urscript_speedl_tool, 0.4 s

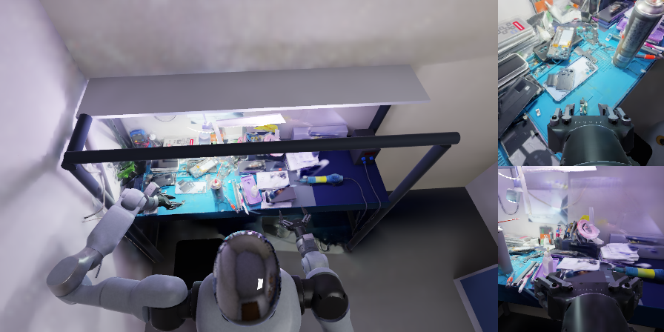R 188 1209 571, -21 24 95, 97 -2 22, 102. L -359 1274 639, 39 82 42, 74 -1 -67, 49. Camera 1338, 0 83 55, 100 0 0

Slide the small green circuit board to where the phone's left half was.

speedl(in_tool([0.000, 0.000, 0.000, 0.00, 0.00, 0.00]), a=5) # right
rq_move(0) # right
speedl(in_tool([0.007, 0.009, -0.047, 0.00, 0.00, 0.00]), a=5) # left
rq_move(131) # left
